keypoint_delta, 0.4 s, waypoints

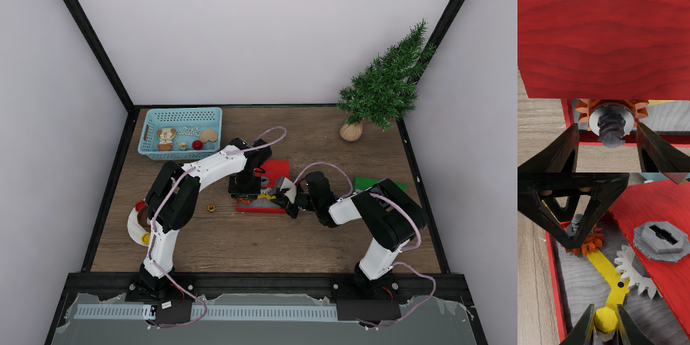R 33 902 448, -82 47 33, 37 0 93, 15. L -67 900 448, -3 100 -8, 100 3 -4, 39. Camera 952, -2 85 52, 100 2 0

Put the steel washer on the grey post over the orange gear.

R500500500502500505499500496 L502494505506501510497501510
